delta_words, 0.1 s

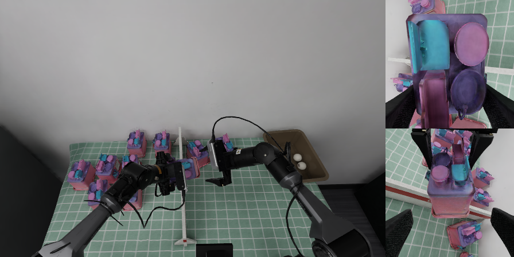R 44 616 367, -74 64 23, -19 -52 84, 99. L -80 664 365, 32 81 49, 16 46 -87, 77. Camera 919, 0 75 66, 100 1 0

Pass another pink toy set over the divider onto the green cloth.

R left 3 up 2 tipleft 1 open 1 L right 8 up 15 away 2 tipaway 2 cw 1 tipright 1 close 17
